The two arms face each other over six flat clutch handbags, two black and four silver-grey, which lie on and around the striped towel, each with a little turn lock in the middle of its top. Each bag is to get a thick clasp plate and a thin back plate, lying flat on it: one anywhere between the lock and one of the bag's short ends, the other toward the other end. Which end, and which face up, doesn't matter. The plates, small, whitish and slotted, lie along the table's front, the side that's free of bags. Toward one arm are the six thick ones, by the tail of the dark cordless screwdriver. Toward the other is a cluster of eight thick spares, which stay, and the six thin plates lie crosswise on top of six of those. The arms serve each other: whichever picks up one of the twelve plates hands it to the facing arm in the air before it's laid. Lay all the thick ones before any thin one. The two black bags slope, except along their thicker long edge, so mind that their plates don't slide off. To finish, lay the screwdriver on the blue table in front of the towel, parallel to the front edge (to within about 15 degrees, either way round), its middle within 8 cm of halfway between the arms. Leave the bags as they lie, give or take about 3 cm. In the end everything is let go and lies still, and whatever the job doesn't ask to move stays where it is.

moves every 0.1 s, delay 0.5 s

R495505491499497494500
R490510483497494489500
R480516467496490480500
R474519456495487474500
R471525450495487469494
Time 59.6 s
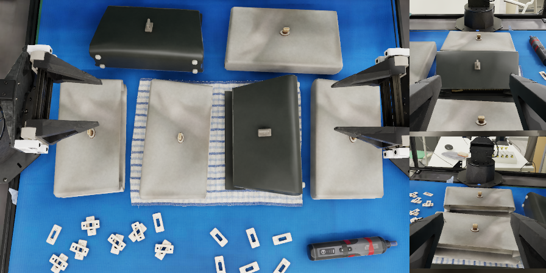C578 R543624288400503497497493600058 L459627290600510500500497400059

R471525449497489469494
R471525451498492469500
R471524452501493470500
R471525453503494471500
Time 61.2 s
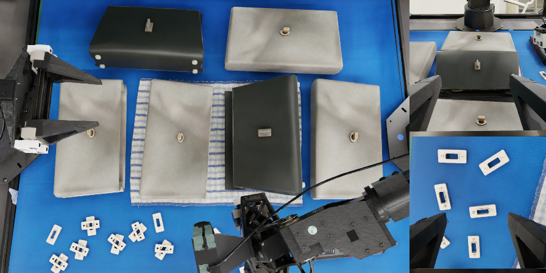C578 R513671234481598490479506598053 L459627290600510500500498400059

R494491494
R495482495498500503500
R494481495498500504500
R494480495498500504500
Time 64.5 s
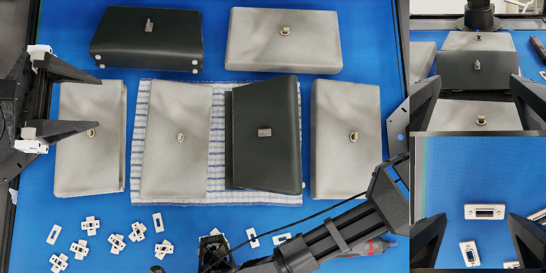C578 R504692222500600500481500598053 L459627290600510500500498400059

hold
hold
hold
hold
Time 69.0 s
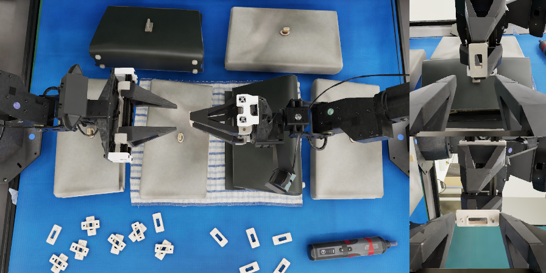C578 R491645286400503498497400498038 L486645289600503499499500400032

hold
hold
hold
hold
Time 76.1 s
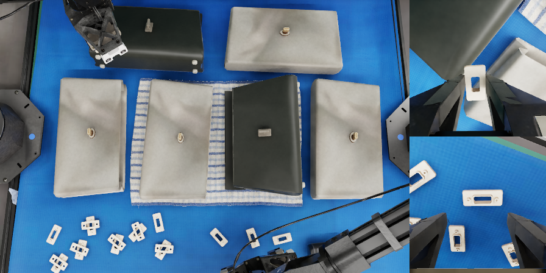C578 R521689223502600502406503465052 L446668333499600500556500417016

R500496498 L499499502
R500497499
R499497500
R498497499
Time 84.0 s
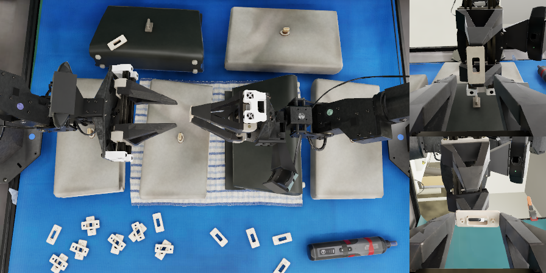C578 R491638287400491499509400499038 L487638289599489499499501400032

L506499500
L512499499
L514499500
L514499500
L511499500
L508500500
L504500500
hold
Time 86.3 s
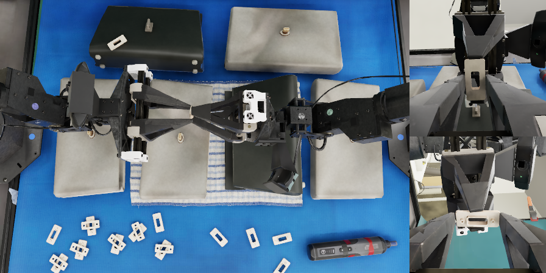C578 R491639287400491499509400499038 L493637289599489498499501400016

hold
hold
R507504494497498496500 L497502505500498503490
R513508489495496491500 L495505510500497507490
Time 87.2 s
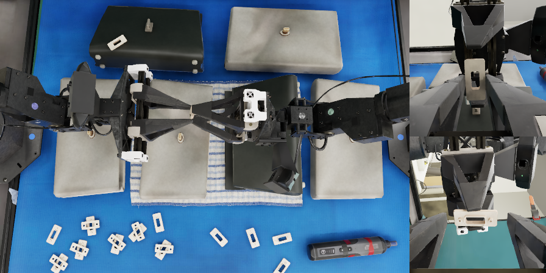C578 R492639287400493499507400501052 L493638289600492499499500400016

R507517469485498472500 L518511534497492523490
R506516469487500472500 L520513535497492524490
R505516468488501471500 L521517535496493525490
R505518467488503470500 L521516535496493524490
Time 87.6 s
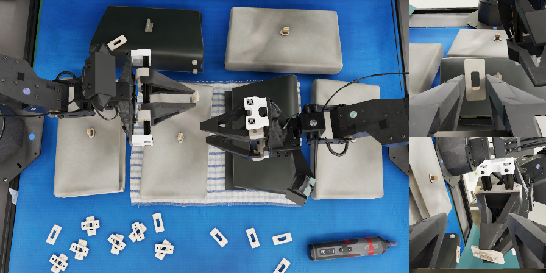C578 R496643280401515493484403516052 L494643297599512506506501400016

R505522467490505469500 L521517536495493524490
R505527466494505468500 L522516535494493524490
R505528465495506468500 L522515534494494523490
R505530466497508467500 L521516534494494523490
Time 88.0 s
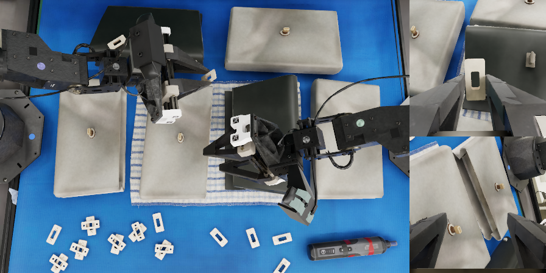C578 R500651269415551486448422534052 L501649310588544515516501401016

R505530466499509468500 L522515533493494522490
R505532466501510468500 L521516533493494522490
R505535466503511468500 L521515532493495521490
R505541466506511470500 L520516531494495520490
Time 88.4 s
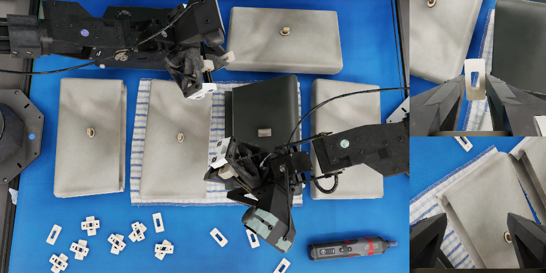C578 R502658259438577484427451547052 L508656321570570518524501403016

R505544467508511472500 L519517531494495519490
R504543475507507480500 L514518525495496515490
R504539483505504487500 L511517519496497510490
R501522492502501495500 L506507511498498504490
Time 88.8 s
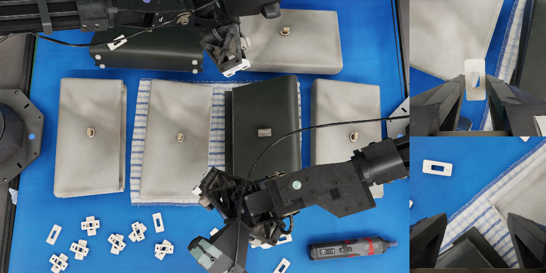C578 R503667249466593489421478558052 L515663331549586515529500404016

R501509496 L502497506
R500501497 L502490503
R500500498 L501490503
R500499497 L501491503
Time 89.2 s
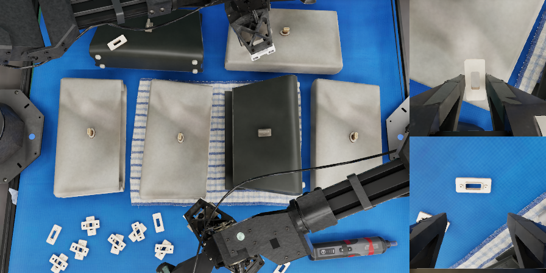C578 R504684239499600500428499570052 L522674341523597509534501406016

R501500498 L500490502
R501499498 L500492503
R501500498 L500492502
L500492502
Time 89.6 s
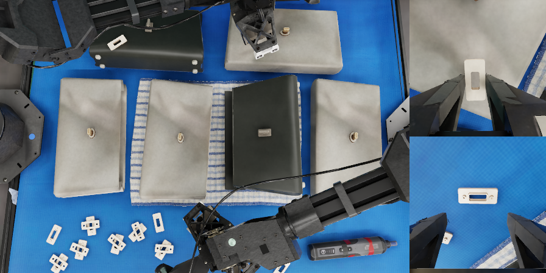C578 R505688238502600501429500570052 L523677343520598508535500406016

L501493500
L501493500
L501493499
L501495499
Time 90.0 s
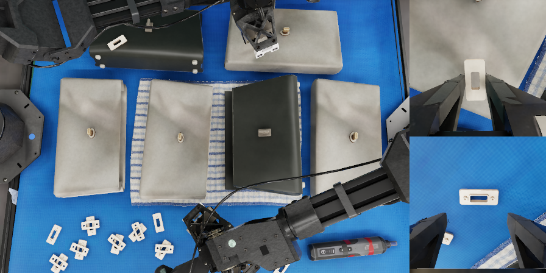C578 R505688238502600501429500570052 L522676343520598508535500406016

L500497500
hold
hold
hold
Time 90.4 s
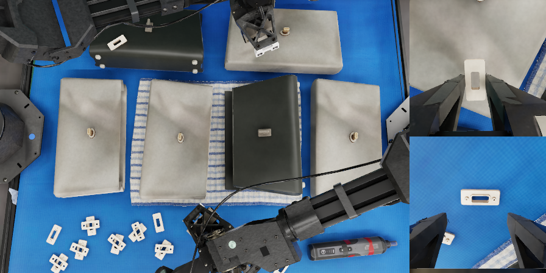C578 R505688237502600501429500570052 L522676343520598508536500407016

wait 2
R498507500500501500500 L501507500
R495513500500503500500 L501515500
R496517500 L501520500
R496515500 L501524499
R496511500 L501523498499501503490
R496508500 L499526499499501504490
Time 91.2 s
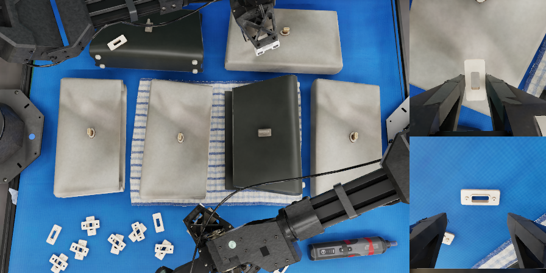C578 R505688237502600501428500570052 L523674344521597508536500407016

R498504500 L499522499499500504490
R498502500 L500517499499500503490
L499516499
L499515499499501503490
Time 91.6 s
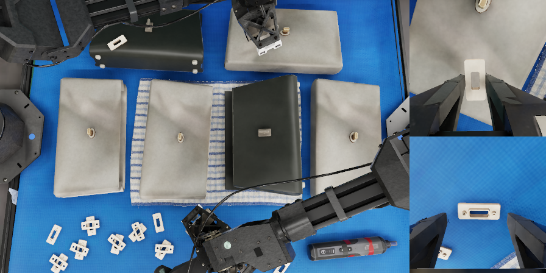C578 R504693237502600502429501570052 L525675344524597510536500407016

L498516499499501503490
L498516498499501503490
L499511499
L499508499
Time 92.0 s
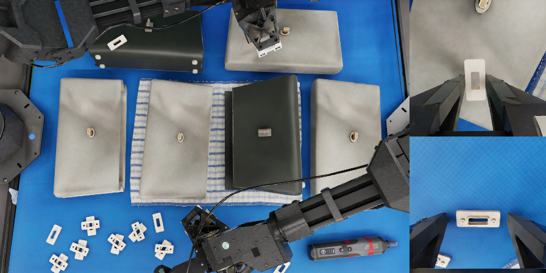C578 R503695237502600502429501571052 L525677344523597509536500407016

L499505499
hold
hold
hold
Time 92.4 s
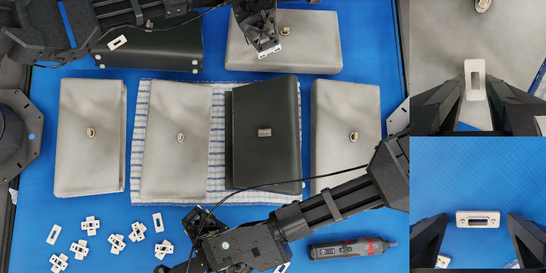C578 R503695237502600502430500571052 L524680344522597509536500407016

R499500501500500500474 L499501499500500500516
R500500501500500500474 L500501499500500500516
R500500501500500500485 L500501499500500500512
R500500501500500500490
R500500501500500500490
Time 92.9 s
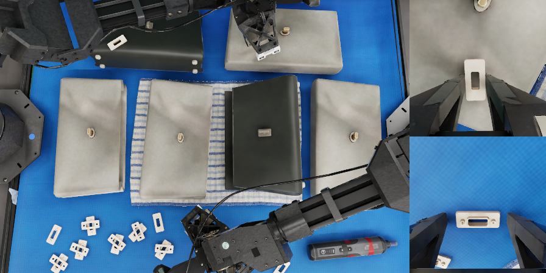C578 R503695237502600501430500571052 L524681344521597508535500406016

R500500500500500500490
hold
R501487501 L496490496501500498500
R500473502500499501490 L493479493502500495500
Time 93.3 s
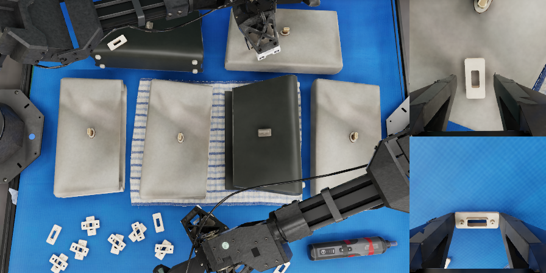C578 R503695237502600501430500571038 L524681344521597509535500406031

R498453511496494510490 L487465484504502488500
R494436519493489520490 L483456476506503482500
R493437531492487528490 L480457469507504478500
R494448537494486531490 L478462466508505476500
R496458538497486533490 L475467466508505475500
R496464538499486534490 L474470466507505475500
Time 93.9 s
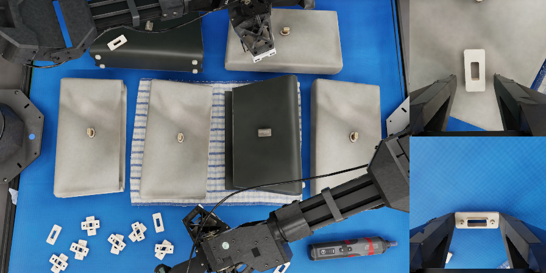C578 R504693237503600502429501570038 L522680343523597509535501406032

R497467536502488534490 L473473466507506476500
R497469536504489534490 L473475466507506475500
R497470536508491534490 L473478464506507475500
R497473536509493534490 L472479463505507475500
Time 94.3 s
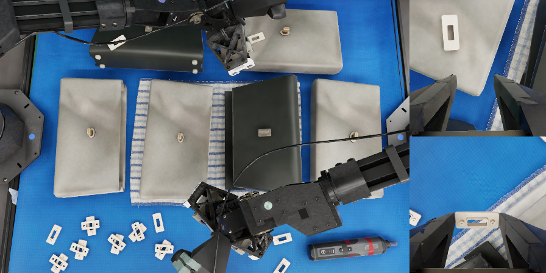C578 R501674247472596491420482557038 L515668332547587515530500405032

R497475535512494533490 L472481464504507475500
R497476535514496532490 L473482463504508474500
R496478535515499531490 L474484463504510475500
R497478535515501531490 L474485462503510475500
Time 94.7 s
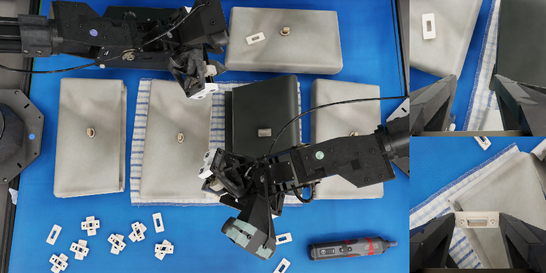C578 R499664259438577485426449542038 L506659320571568517523501403032

R495477534516503530490 L476487463502509476500
R494481535518504529490 L478488464501509476500
R492490528516504523490 L485491471501508481500
R491495523513504517490 L492495478501506486500
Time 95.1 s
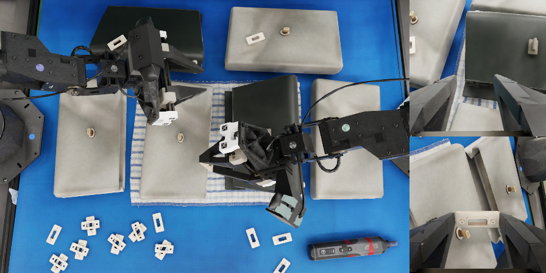C578 R497655271413548487450417525038 L497651307590541513515500401032

R494501513507503509490 L505503488501503494500
R497502505503501504490 L514507494
R498503501 L517509498
R499504500 L518506499
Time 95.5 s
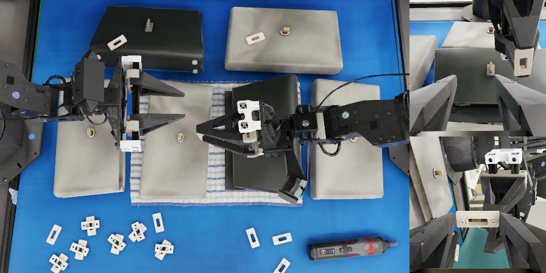C578 R494645282401514496486401507038 L489644293599510503503500400032

R499504501 L515505499
R499503500 L512504499
R499503500 L508504500
L506505500
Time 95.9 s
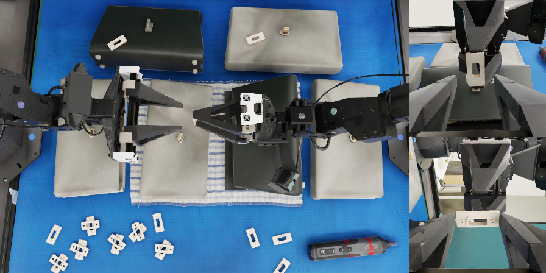C578 R492644287400502499498400498038 L490642289600501499499500400032

L504506499
L505506499
L504506499
L503503499
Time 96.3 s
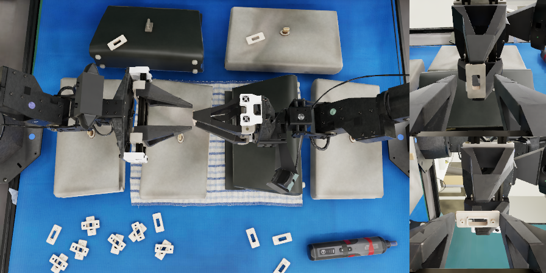C578 R492645287400502499498400498038 L493642289600501499499500400032

L502502500
hold
hold
hold
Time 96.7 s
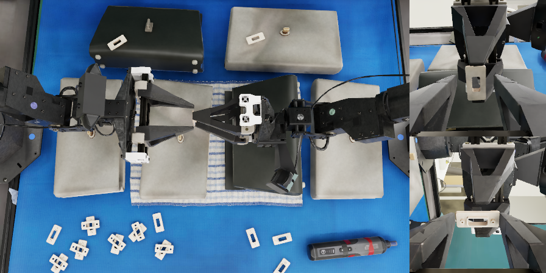C578 R492645287400502499498400498038 L494643289600501499499501400032

hold
hold
hold
hold
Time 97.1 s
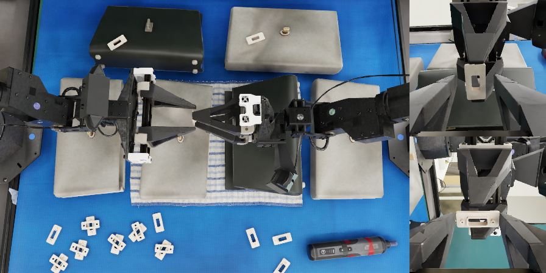C578 R492645287400502499498400498038 L494644289600502499499501400032

L500499500500500499476
L500499500500500500476
L500500500500500500488
L499500500500500500492
L500500500500500500492
L500499500500500500492
R501500501499501500516
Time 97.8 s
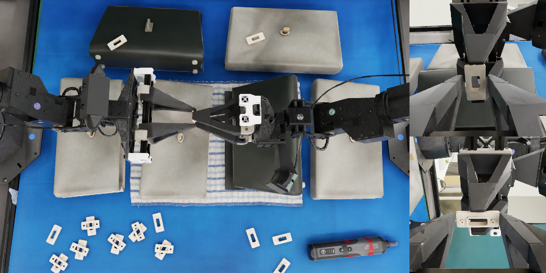C578 R492645287400502499498400498038 L494644289600502499499501400018

R501500500500500500516
R500500500500500500511
hold
hold
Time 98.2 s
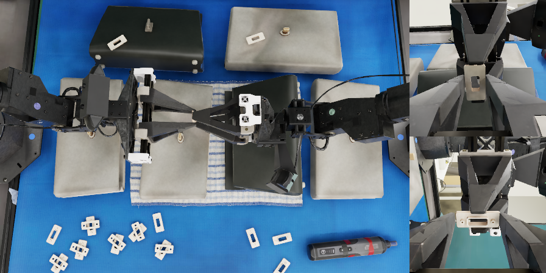C578 R492645287400502499498400498038 L494644289600502499499501400016

hold
hold
R509502495500499495500 L493500499500501503490
R518505490499498491500 L486502497500501507490
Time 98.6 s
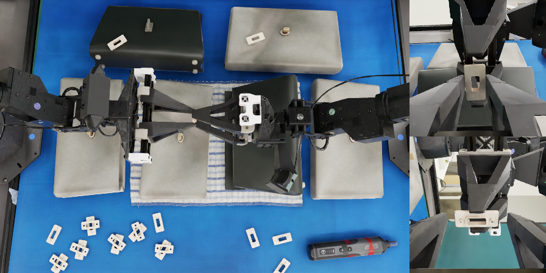C578 R492645287400502499498400498052 L494644289600502499499501400016

R524507479498495484500 L483507496500501514490
R526510469498492478500 L483513493500502520490
R525512465498491475479 L485516491500502523490
R524514465499492474479 L488515491500502524490
R522516466500492473488 L491513490501503525490
R519513464500492473500 L493512490501503525490
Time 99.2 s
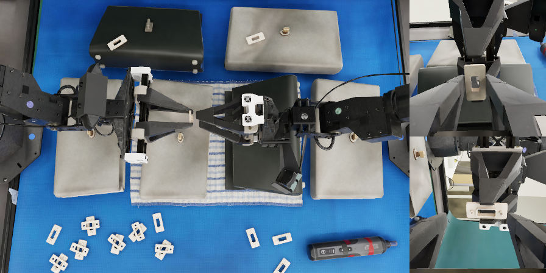C578 R495646286400510498490400499052 L493643288600507498498501400016

R517512464501492473500 L494513491502503526490
R517512463502492473500 L494512490502503526490
R518514462503492472500 L494513489502503528490
R518519462505492470500 L495514487501503529490
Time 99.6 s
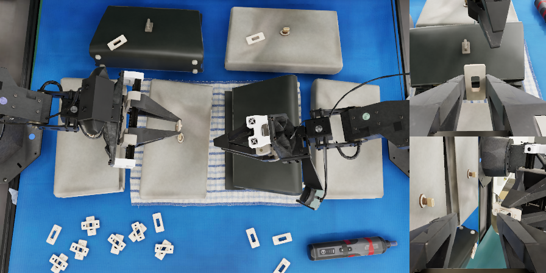C578 R502651277407536491464407497034 L488648286595530496495501400016

R518524461506493469500 L495518487503503531490
R518526460508492469500 L495519488503503532490
R519529460510492469500 L496521487504503533490
R519531460511492469500 L496522488505503533490
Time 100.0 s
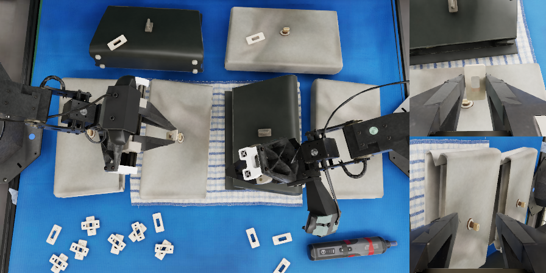C578 R510658264429568484433427489032 L485653282579562494491502400016

R518538461512492470500 L496526487505503534490
R517543463512493472500 L495529487506503534490
R513542473509495480500 L496530490505502527490
R509537482506497487500 L497530493504502520490
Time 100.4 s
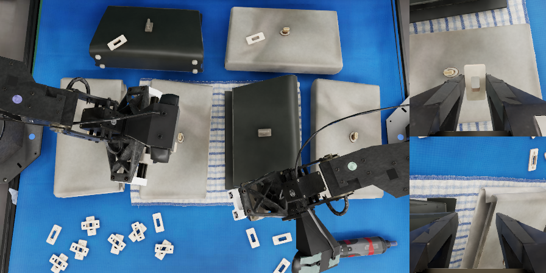C578 R516666252460591486412458478032 L483658278550586494487501401016

R505521492502499494500 L498519496502501511490
R503507496 L499509499501500505490
R501499497
R502498496
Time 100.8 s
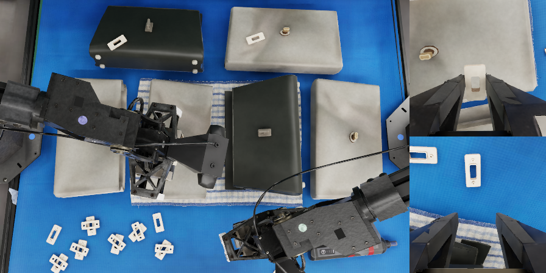C578 R521681240494600498406494466032 L481667274512599498482500402016

R501498497
R501498497
R502498498
R501498498
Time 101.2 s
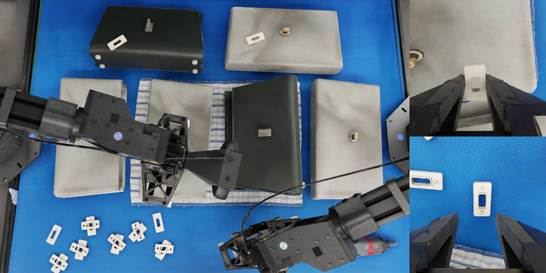C578 R523688238502600502406502465032 L481673272499600500481500402016

R501498499
R500498499
hold
hold
hold
